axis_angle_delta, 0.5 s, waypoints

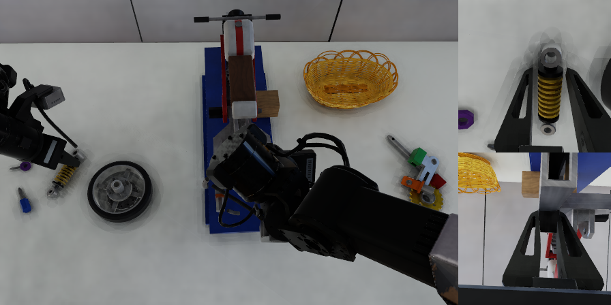R 316 -39 136, 75 5 -66, -7 100 0, 16. L 346 305 22, 13 -38 -91, -37 -87 32, 31. Camera 37 12 684, 45 1 -89, 2 -100 0

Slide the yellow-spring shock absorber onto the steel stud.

right position: 0.0 0.0 0.0; rotation: 0.78 0.58 -0.24 0.1; gripper: 0.0
left position: 0.0 -0.1 -0.3; rotation: -0.50 0.82 0.28 0.5; gripper: 2.8
